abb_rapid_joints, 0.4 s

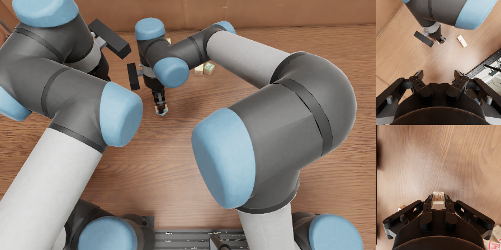R joints -153 -59 96 -112 -80 -77, 420 168 62, -30 3 -95, 93 24 -29, 28. L joints -204 -117 117 -90 -90 18, 325 250 331, 0 0 -100, -68 -74 0, 85. Camera 24 40 916, 35 4 -93, -1 -100 -4
T_ROB_R: MoveAbsJ [-152.6,-59.1,96.0,-112.2,-80.2,-77.1], vmax, fine, tool0;
T_ROB_R: g_MoveTo 28.0;
T_ROB_L: MoveAbsJ [-204.5,-117.3,117.0,-89.7,-90.0,18.2], vmax, fine, tool0;
T_ROB_L: g_MoveTo 84.9;

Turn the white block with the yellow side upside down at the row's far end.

T_ROB_R: MoveAbsJ [-149.4,-54.3,88.6,-98.4,-100.5,-46.4], vmax, fine, tool0;
T_ROB_R: g_MoveTo 0.2;
